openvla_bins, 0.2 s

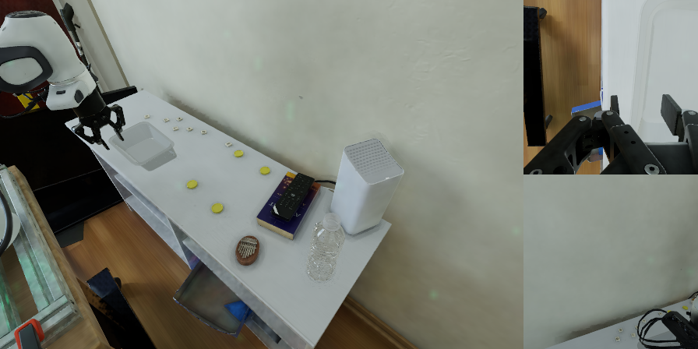R -448 -99 790, 9 67 74, 65 -61 46, 46. Camera 577, -3 -71 -70

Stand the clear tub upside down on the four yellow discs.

128 128 129 128 127 128 132
